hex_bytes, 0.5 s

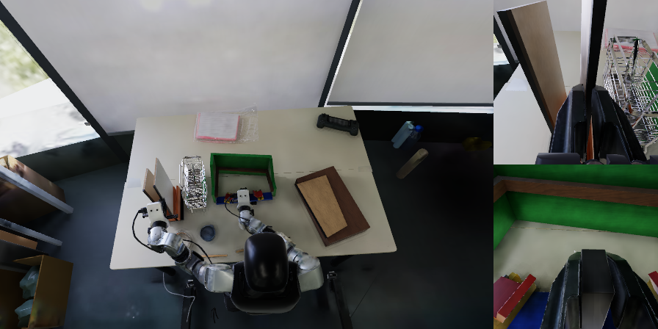R -37 1124 494, -6 29 95, 100 -3 8, 16. L -339 958 382, -14 26 96, 99 1 14, 6. Camera 1175, -2 87 49, 100 2 0

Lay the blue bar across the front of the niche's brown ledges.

84E8116228177FF7FFFFC7B68228407D27EF7E3FFF
